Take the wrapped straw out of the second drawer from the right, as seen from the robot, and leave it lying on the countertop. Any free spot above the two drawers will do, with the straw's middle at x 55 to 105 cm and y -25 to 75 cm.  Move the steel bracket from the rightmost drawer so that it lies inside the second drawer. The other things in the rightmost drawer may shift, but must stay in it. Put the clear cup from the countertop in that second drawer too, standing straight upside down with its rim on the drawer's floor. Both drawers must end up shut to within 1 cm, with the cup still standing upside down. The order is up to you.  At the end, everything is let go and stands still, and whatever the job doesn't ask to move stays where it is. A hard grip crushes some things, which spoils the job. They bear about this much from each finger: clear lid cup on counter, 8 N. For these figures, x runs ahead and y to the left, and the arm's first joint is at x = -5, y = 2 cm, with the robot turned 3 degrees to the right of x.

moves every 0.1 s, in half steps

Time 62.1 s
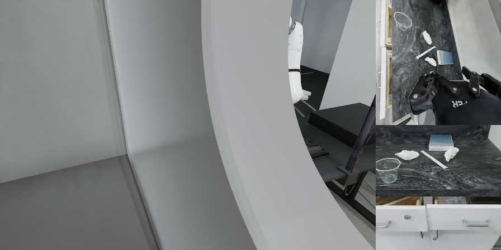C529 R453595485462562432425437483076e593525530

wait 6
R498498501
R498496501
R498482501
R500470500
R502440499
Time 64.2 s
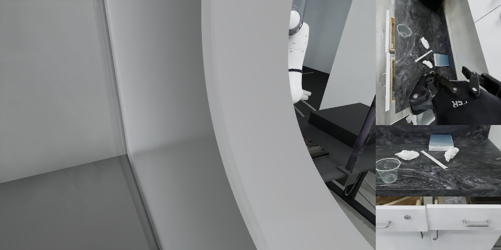C529 R457574485463563432425436483076e601522530

R487500498
R489498497
R492498498
R496498497
hold
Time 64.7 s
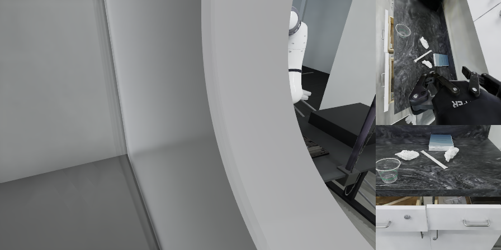C529 R455574484463562431425437483076e599523530

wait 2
R504500500502498504500
R506498499504496507500
R512498496507492517500
R516496496511486528500
R523494497514482538500
R530492497514480547500
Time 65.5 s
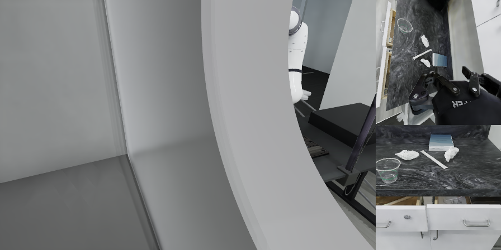C529 R456574483462562431434430473076e600522530

R535494497514478551500
R539494497515478553500
R540496499515478553500
R539496497515480553500
R539498497517480552500
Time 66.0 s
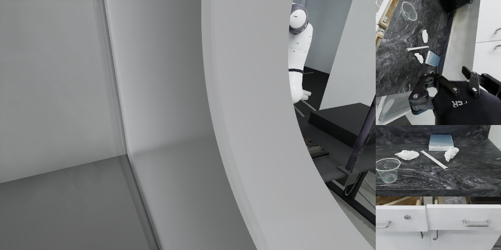C529 R460572482457556429463418458076e607521529

R542500498518480554500
R542500498516480555500
R543500499516480555500
R546504500513480554500
R548504501513480554500
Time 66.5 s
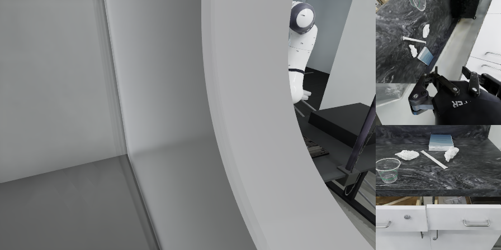C529 R465570479453548426497415447076e613520529

R551506502513480554500
R552508504513480554500
R554508503511480553500
R556508502511478553500
R559506500509476554500
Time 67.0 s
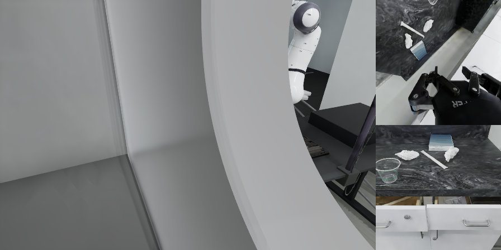C529 R472571477452539421532424443076e619520530

R560506497508476553500
R560504497508476553500
R560504497508476553500
R558506498508476553500
R558508498506476553500
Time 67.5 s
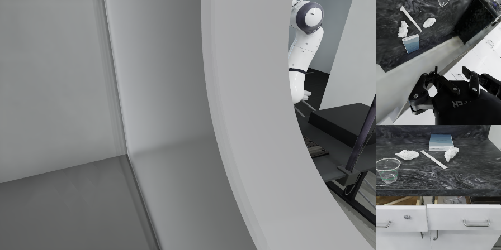C529 R480572475457530415562442448076e623520531

R555512497504476554500
R555516497503476555500
R554518496500478555500
R554518496500478555500
R552520495500478555500
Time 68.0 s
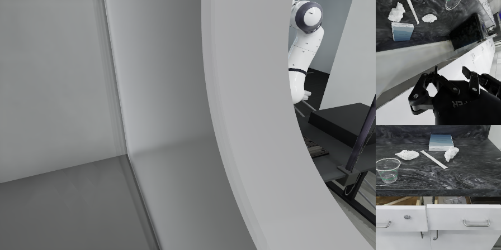C529 R488574473466520408586466461076e623520533

R549520494500478555500
R546520493500478555500
R542522493499478553500
R540526494499478553500
R539530492500476555500
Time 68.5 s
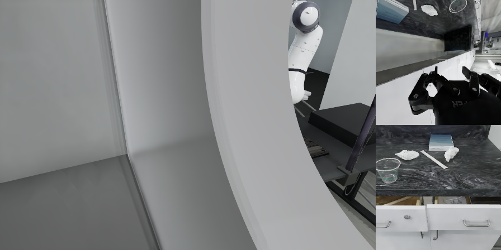C529 R497577471478511403597495477076e621520533

R537538493500476555500
R533544494500476555500
R526554493499476553500
R520560491497476554500
R515566490497474554500
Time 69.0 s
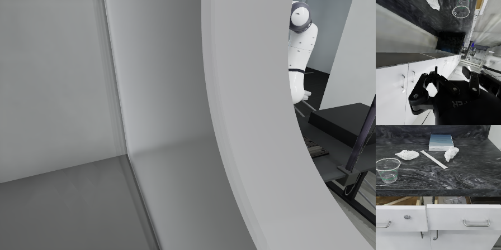C529 R504584470492505400597525494076e612520534

R508568489497474554500
R503568489497474554500
R500562487504472541500
R495544491505480527500
R492524493505488518500
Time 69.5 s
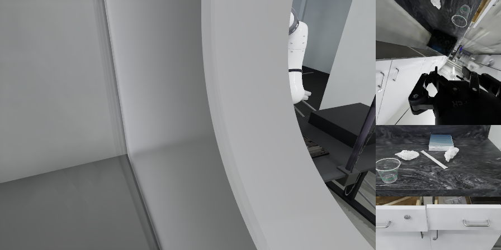C529 R506595468508506400589545509076e599523533

R492508498502496512500
R496502500501498511500
R498502501500500509500
R498504501500500509500
R498504501499500507500
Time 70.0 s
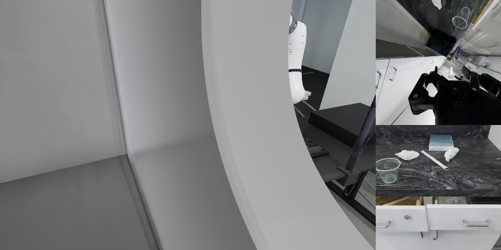C529 R506595467509506401587549511076e598523532

hold
hold
hold
R499500498500502500511
R500500500500502500511
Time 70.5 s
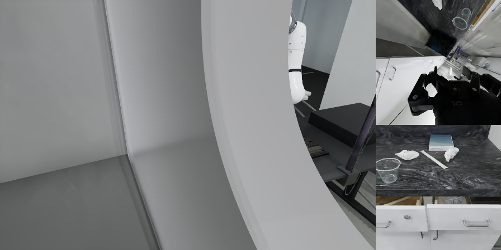C529 R505596467509507401586550511084e597523532

R498500501500502500508
R498500501
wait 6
R499496498
R500494500504502498500
R500486500511504492500
R498476501519504485500
R501460502530506475500
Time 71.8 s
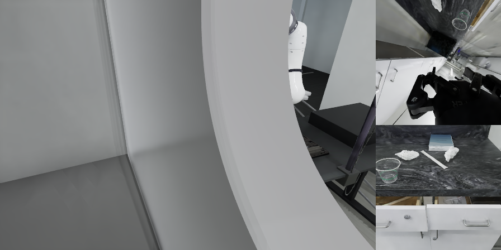C529 R505595468508510401588546511087e600523533

R504448503539506467500
R505440502544508465500
R505438502548510463500
R505440502548510463500
R504442503550510462500
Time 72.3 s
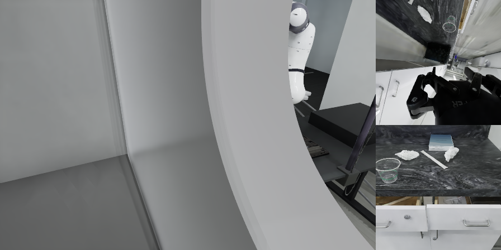C529 R505586469508530405595526517087e610521533

R508442507549512464500
R511440512549512469500
R528442519548512476500
R544446526548510483500
R565476519540508490500
